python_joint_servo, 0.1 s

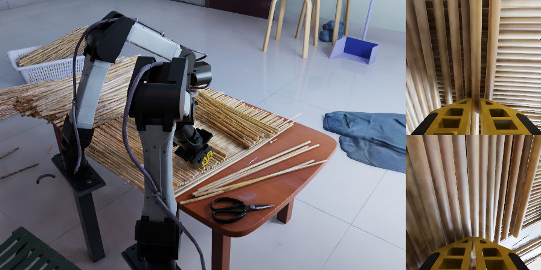R joints 46 102 57 -21 21 -53, 303 8 28, 51 3 -86, 86 9 51, 0. L joints -4 115 82 -62 0 -101, 350 207 28, -8 1 -100, 99 13 -8, 6. Camera -242 -688 671, 52 67 -53, 79 -61 0
right.servo_j([0.812, 1.781, 0.987, -0.372, 0.364, -0.931])
right.gripper.move(0.000)
left.servo_j([-0.074, 2.014, 1.433, -1.078, -0.001, -1.766])
left.gripper.move(0.006)

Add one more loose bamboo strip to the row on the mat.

right.servo_j([0.819, 1.797, 0.978, -0.378, 0.331, -0.927])
left.servo_j([-0.069, 2.016, 1.487, -1.106, -0.003, -1.778])
left.gripper.move(0.001)
